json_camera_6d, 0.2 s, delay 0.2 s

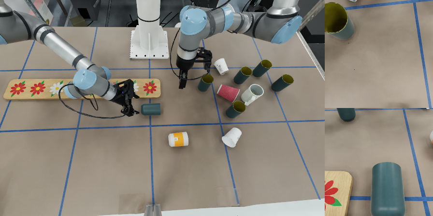R -126 -13 793, 55 32 77, 5 91 -41, 88. L 92 -132 737, -2 47 88, -9 88 -47, 88. Camera 810, 5 -41 -91
{"right": {"position": [-0.126, -0.013, 0.793], "rotation": [0.835, -0.260, -0.485, 0.047, 0.912, -0.408], "gripper": 0.088}, "left": {"position": [0.092, -0.132, 0.737], "rotation": [0.996, 0.087, -0.018, -0.086, 0.881, -0.466], "gripper": 0.088}}

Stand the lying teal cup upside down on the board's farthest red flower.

{"right": {"position": [-0.110, -0.002, 0.811], "rotation": [0.834, -0.262, -0.486, 0.048, 0.911, -0.409], "gripper": 0.088}, "left": {"position": [0.091, -0.133, 0.737], "rotation": [0.996, 0.087, -0.020, -0.086, 0.880, -0.467], "gripper": 0.087}}
